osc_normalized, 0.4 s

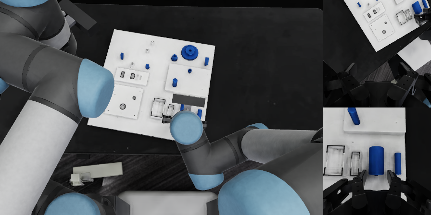R 297 -39 35, 36 -8 -93, -19 -98 1, 44. L 328 248 326, 1 -1 -100, -68 -74 0, 85. Camera -11 56 971, 36 -2 -93, -3 -100 1

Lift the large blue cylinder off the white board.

[0.002, 0.000, -0.006, 0.000, -0.013, 0.000, 0.94, 0.000, 0.000, 0.000, 0.000, 0.000, 0.000, -1.00]
